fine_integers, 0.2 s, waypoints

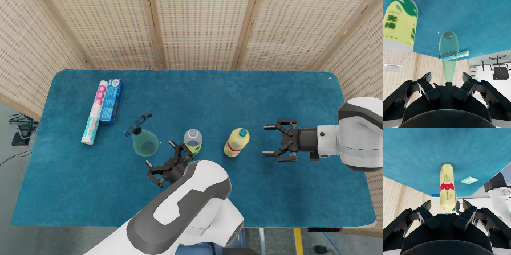R 475 -272 186, 14 85 -51, -99 16 0, 85. L 413 84 223, 66 62 -43, -69 73 0, 85. Camera 244 -20 890, 36 1 -93, 2 -100 0
47453,-27157,18600,-14355,16895,8224,8482,41252,8432,22272,-7599,19029,4729,8472

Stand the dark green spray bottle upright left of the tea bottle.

47442,-27173,18602,-14354,16897,8224,8500,40541,8458,23005,-7620,19047,4823,8479
